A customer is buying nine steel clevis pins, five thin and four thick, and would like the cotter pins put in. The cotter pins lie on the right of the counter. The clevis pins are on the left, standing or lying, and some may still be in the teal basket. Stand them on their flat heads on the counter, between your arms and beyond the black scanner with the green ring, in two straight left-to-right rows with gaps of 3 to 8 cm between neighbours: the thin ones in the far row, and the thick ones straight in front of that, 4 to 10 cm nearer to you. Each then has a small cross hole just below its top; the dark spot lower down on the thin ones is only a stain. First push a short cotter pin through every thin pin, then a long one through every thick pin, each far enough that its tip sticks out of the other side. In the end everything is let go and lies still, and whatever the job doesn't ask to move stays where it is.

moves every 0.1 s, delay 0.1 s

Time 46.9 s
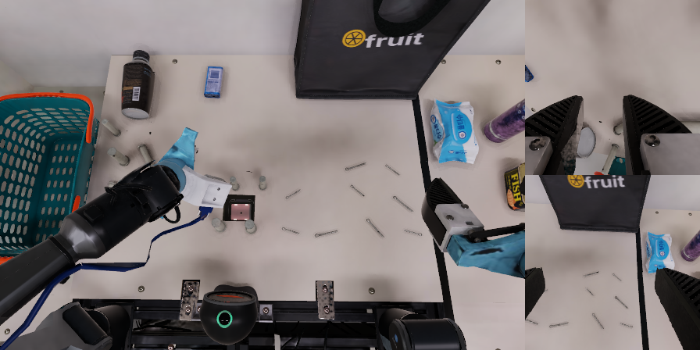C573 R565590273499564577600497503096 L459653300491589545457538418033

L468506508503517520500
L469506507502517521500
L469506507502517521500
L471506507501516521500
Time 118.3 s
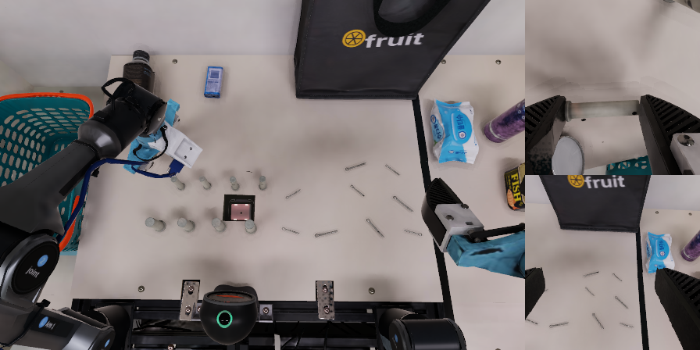C573 R565590273499564577600497503096 L441666314479597513452501412063

L503506503
L502506502
L501507501
L501507501
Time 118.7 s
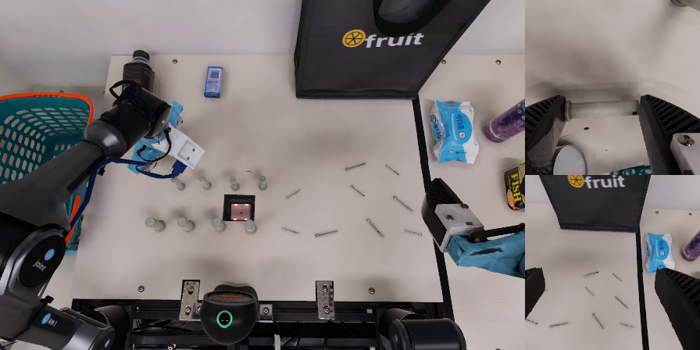C573 R565590273499564577600497503096 L441669314479597513451501413063

L500504501
hold
L500498501
L500498501
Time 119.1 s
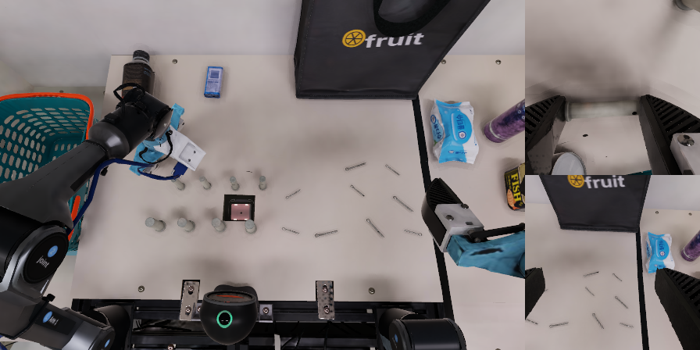C573 R565590273499564577600497503096 L441671314479597513451501413063

L500498501
L501498501
L501498501
L501498501
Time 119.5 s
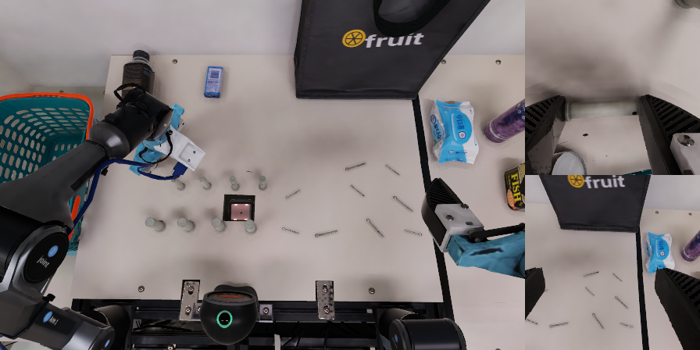C573 R565590273499564577600497503096 L441671314479597513451501413063

L501498501
hold
hold
hold
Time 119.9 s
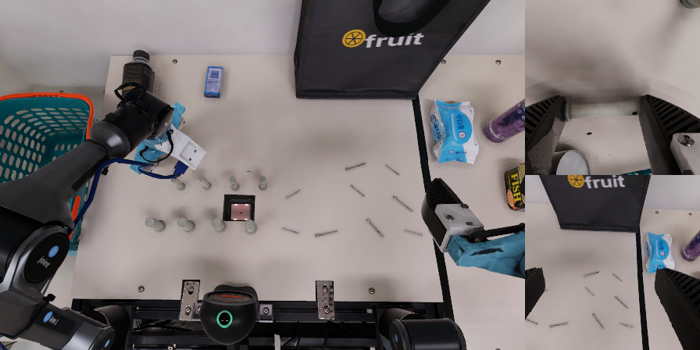C573 R565590273499564577600497503096 L442670315479597514450502413063

L499500498
hold
hold
hold
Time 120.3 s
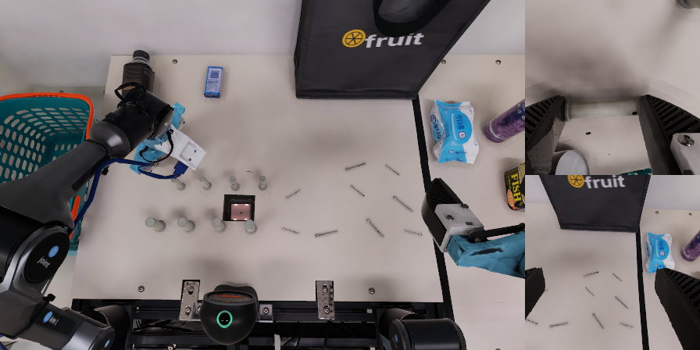C573 R565590273499564577600497503096 L442670315479597514450501413063

hold
L500500500500500500516
L500500500500500500516
L500500500500500500514
hold
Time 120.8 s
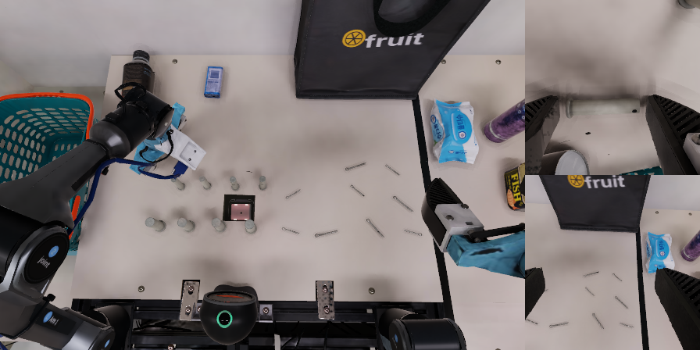C573 R565590273499564577600497503096 L442670315479597514450501413076

hold
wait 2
L502488498
L504477497
L503467497504497499500
